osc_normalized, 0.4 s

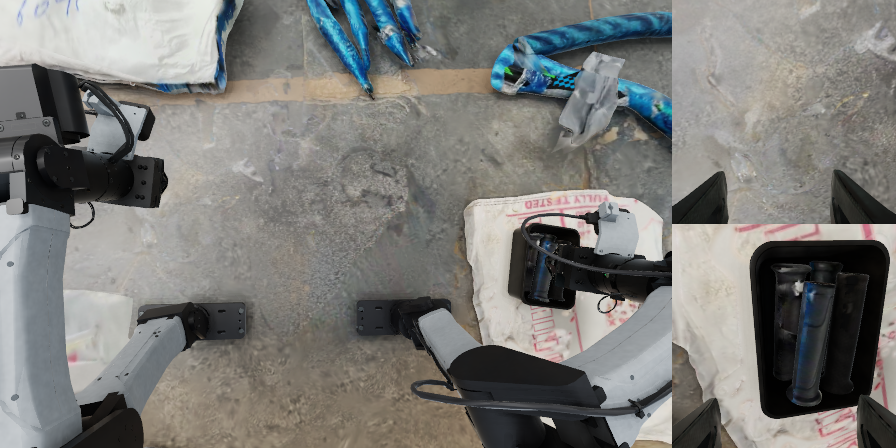R 115 -462 163, 9 -17 -98, -13 -98 15, 66. L 250 242 171, 17 -3 -98, -14 -99 0, 53. Camera 150 7 714, 6 -11 -99, 0 -99 11

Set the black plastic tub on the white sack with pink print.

[0.000, -0.008, 0.009, -0.012, -0.003, -0.001, -0.84, 0.000, 0.000, 0.000, 0.000, 0.000, 0.000, -0.08]
